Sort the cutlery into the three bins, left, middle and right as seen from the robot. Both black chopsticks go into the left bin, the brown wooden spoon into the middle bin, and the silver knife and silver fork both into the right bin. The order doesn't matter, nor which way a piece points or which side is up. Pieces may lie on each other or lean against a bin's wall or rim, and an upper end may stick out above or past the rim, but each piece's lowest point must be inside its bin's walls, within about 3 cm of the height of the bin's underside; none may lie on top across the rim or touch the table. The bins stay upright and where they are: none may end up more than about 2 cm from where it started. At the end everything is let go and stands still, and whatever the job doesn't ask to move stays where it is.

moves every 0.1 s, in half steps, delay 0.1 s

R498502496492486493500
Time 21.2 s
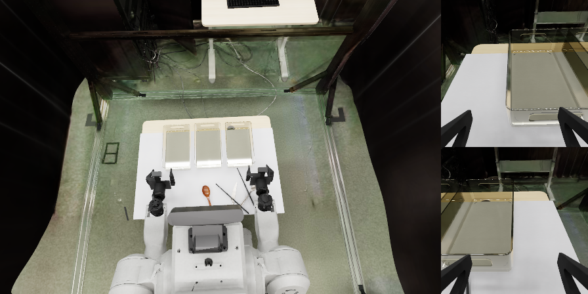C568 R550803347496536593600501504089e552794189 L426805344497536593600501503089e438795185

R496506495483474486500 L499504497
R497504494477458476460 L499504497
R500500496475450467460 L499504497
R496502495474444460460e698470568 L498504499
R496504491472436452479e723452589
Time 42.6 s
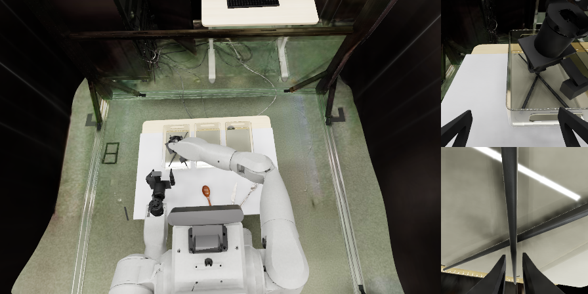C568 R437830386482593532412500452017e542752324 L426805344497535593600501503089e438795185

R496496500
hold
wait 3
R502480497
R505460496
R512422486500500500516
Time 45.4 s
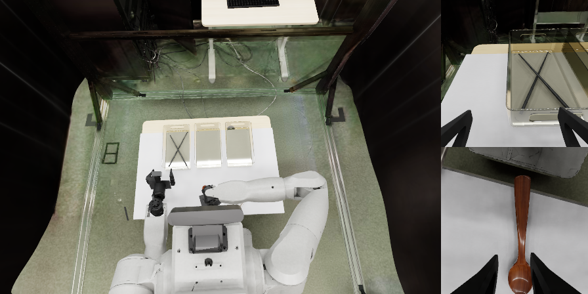C568 R490822303500600500404500471033e597758305 L426805344497535593600501503089e438795185

R504512489
R506508490
R504502498
R504502500
R504502500
R503502499
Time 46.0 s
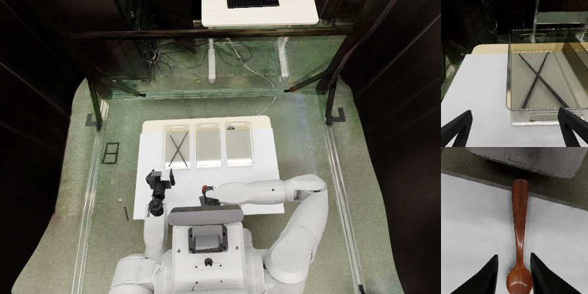C568 R490823302500600500404500472033e598761302 L426805344497535593600501503089e438795185

hold
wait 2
R495516497
R491532495
R489544491499496502500
R489552491e491536472
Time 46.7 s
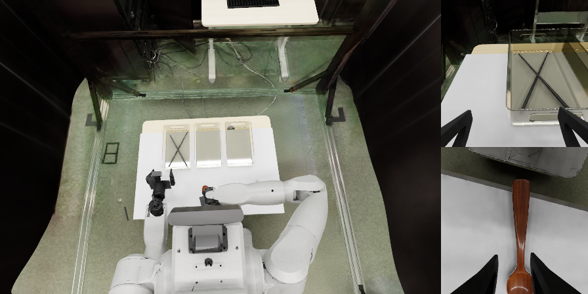C568 R489826301500600501404500471033e598762301 L426805344497535593600501503089e438795185

R494538494e494536469
R497528489
R498514492497500501467
R497504498500500500466
R496502500500500500481
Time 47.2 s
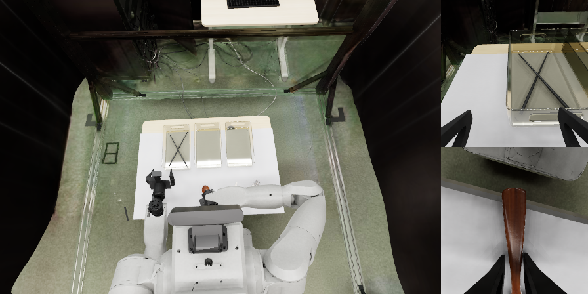C568 R489833301500600500405500470017e597767297 L426805344497535593600501503089e438795185

R496500500500500500487e498510492
R496474500499500502487e500502496
R498448496499500502487
R499414502
R496388507
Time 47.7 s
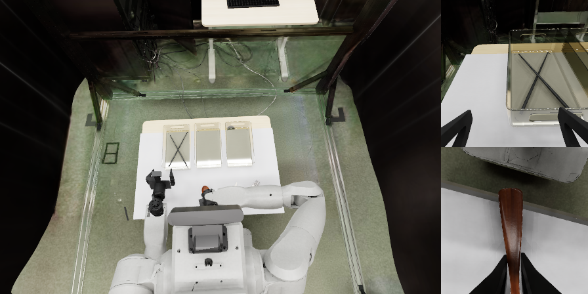C568 R489828299500600498405500470014e596767297 L426805344497535593600501503089e438795185

R498396512
R498416508e498444552
R500456504e498456540
R501478507e498474524
R499488511
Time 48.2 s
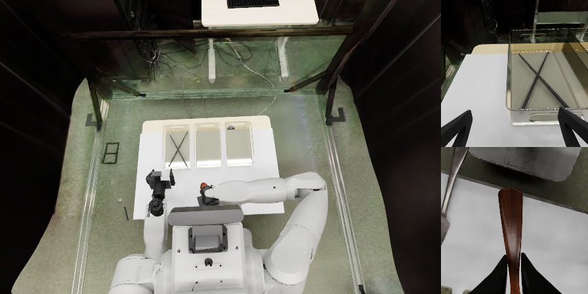C568 R488809300499600500405499469014e597759304 L426805344497535593600501503089e438795185

hold
hold
hold
R498498520
R497496537500504500490
R493494581500510500490e492460535
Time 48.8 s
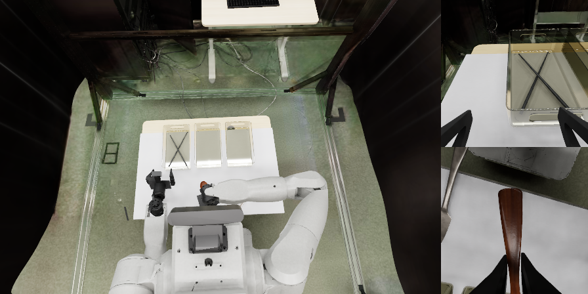C568 R488809301499600499405499470014e596757306 L426805344497535593600501503089e438795185

R489488618502516501490e488448546
R489482650505520498490
R485482652505524498490
R485490636502524501490
R485494632500524500490e467464539
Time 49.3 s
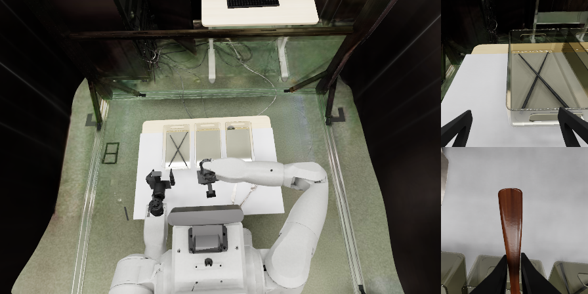C568 R486807331500600500401500486014e593749314 L426805344497535593600501503089e438795185

R487496633500524500490e462462543
R484486642504524500490
R482490637503520502490
R484506622500516500490
R485528600500510500490
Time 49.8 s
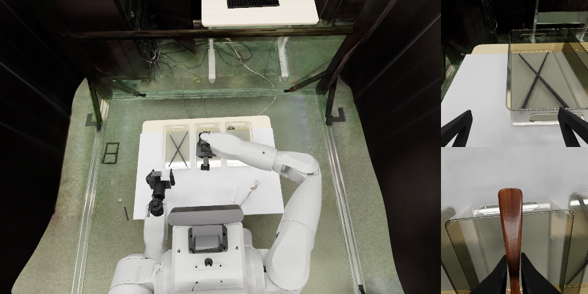C568 R484807364500600500400500506014e584744322 L426805344497535593600501503089e438795185

R486542582500506500490
R490564550e459512507
R491584520e467526497
R496584500
R494576494
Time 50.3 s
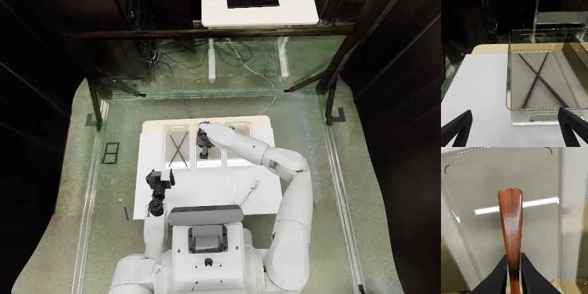C568 R483821380500600500401500511014e574746324 L426805344497535593600501503089e438795185

R496552495
R497532498
R497514501500500500514
R498504503502500501514
R496500502502500501512
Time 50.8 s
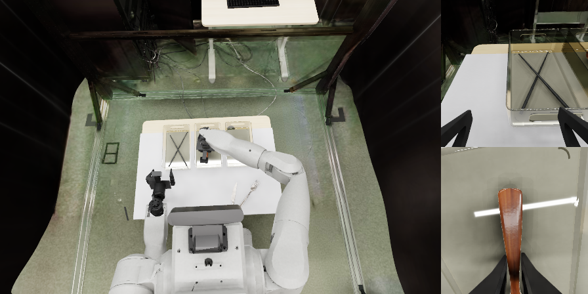C568 R482831378500600499401500511020e571750322 L426805344497535593600501503089e438795185

hold
hold
hold
R500478496
R502456488
R512426467500498500508
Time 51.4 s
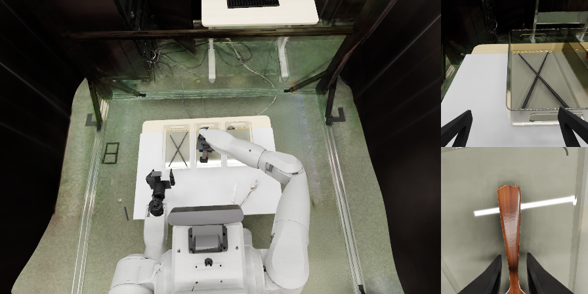C568 R482830377500600500401500511026e573750322 L426805344497535593600501503089e438795185

R524404454500500500508
R536412433502502501505
R545432417
R552460396
R555482382
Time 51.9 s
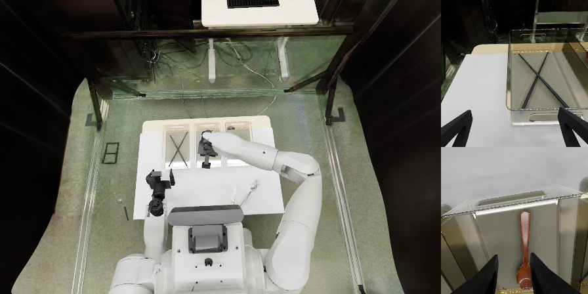C568 R487810362499600501401499512034e587744320 L426805344497535593600501503089e438795185

R560498371497502498500
R562506363
R563512361
R562516363
R561524364498502499500
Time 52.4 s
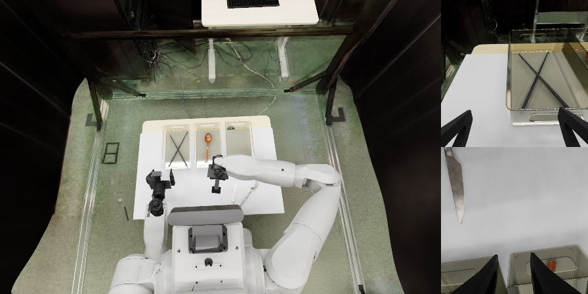C568 R500809330499600501401499513034e606745308 L426805344497535593600501503089e438795185

R559532363
R555542370
R551548377497502501500
R541546404e540538417
R533542422e531540421
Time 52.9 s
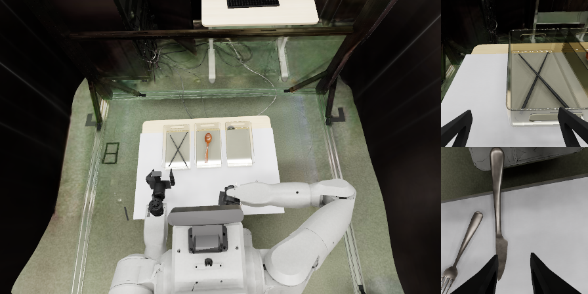C568 R513817300499600501401499514034e620748292 L426805344497535593600501503089e438795185

R523536444e520536436
R520532449e514526451
R513518468
R505502491
R500496504
